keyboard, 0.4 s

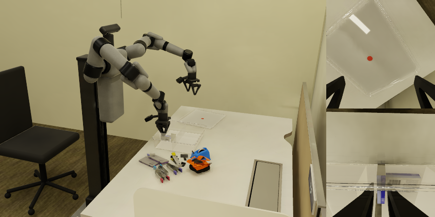R 3 805 1774, 4 100 -3, 32 2 95, 17. L 191 654 2123, 0 100 0, -42 0 91, 89. Camera 850, 0 34 94, 100 0 0

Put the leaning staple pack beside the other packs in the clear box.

R> d1 r7 s1 z2
